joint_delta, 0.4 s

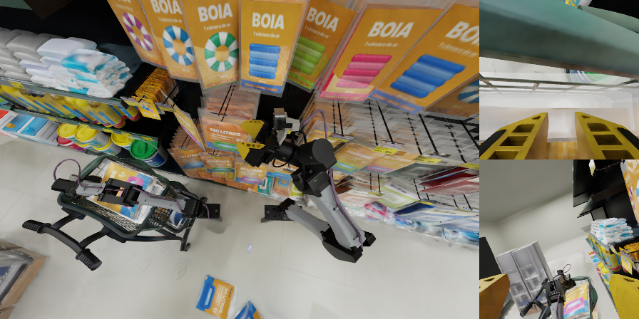R joints 37 51 72 2 -38 37, 137 5 1400, 21 93 31, 93 -9 -36, 87. L joints 83 153 135 -33 23 -2, 143 866 891, 45 53 -72, 89 -32 33, 23. Camera -90 7 1731, 43 2 -90, 3 -100 -1

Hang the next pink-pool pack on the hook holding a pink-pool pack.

R500500500500500500501 L496448347603489497497
